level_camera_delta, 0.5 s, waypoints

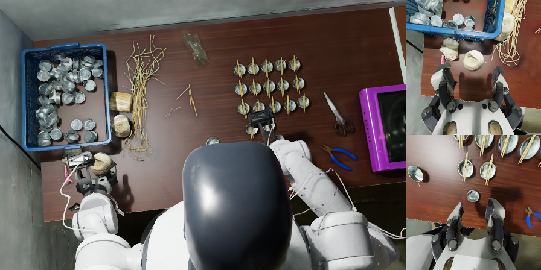R 196 1496 226, -8 96 28, 96 0 28, 53. L -308 1474 154, -16 76 63, 97 0 25, 88. Camera 1562, 0 99 17, 100 0 0

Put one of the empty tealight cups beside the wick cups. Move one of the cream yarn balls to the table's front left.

R494508496497500498499 L502508490498497500499
